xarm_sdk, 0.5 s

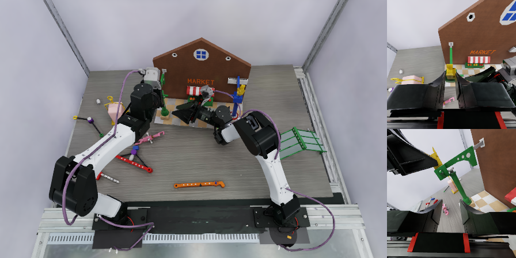R 416 87 132, 38 89 24, 84 -23 -49, 46. L 435 157 234, 96 -11 -26, -12 -99 0, 22. Camera -162 7 966, 50 1 -87, -1 -100 -2
right.set_servo_cartesian([416.4, 87.0, 131.6, -63.9, -57.2, -45.4])
right.set_gripper_position(458)
left.set_servo_cartesian([434.6, 156.5, 233.9, -179.9, -75.1, -6.9])
left.set_gripper_position(216)

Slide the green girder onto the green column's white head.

right.set_servo_cartesian([416.5, 87.0, 131.7, -64.0, -57.3, -45.3])
left.set_servo_cartesian([438.4, 156.8, 233.6, -179.6, -74.8, -7.3])
left.set_gripper_position(0)
